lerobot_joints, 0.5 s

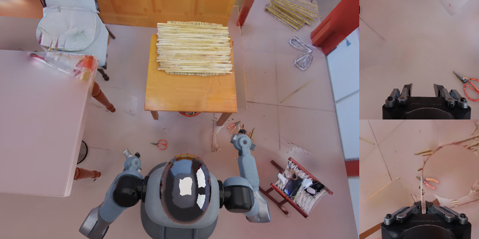R joints -76 60 32 116 116 40 69, 377 -384 401, 42 -22 -88, -77 43 -48, 8. L joints 98 -58 -24 -111 -76 19 -53, 188 361 261, 26 22 -94, 62 -79 -1, 45. Camera 48 17 1706, 29 2 -96, 6 -100 0
{"right_j1.pos": -76.0, "right_j2.pos": 59.9, "right_j3.pos": 31.9, "right_j4.pos": 116.2, "right_j5.pos": 116.1, "right_j6.pos": 39.6, "right_j7.pos": 68.6, "right_grip.pos": 8, "left_j1.pos": 98.3, "left_j2.pos": -58.4, "left_j3.pos": -24.2, "left_j4.pos": -111.2, "left_j5.pos": -76.2, "left_j6.pos": 19.2, "left_j7.pos": -53.1, "left_grip.pos": 43}

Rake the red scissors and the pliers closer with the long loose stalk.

{"right_j1.pos": -73.1, "right_j2.pos": 67.4, "right_j3.pos": 36.3, "right_j4.pos": 113.1, "right_j5.pos": 110.6, "right_j6.pos": 37.3, "right_j7.pos": 69.0, "right_grip.pos": 0, "left_j1.pos": 98.3, "left_j2.pos": -58.4, "left_j3.pos": -24.2, "left_j4.pos": -111.2, "left_j5.pos": -76.2, "left_j6.pos": 19.2, "left_j7.pos": -53.1, "left_grip.pos": 42}
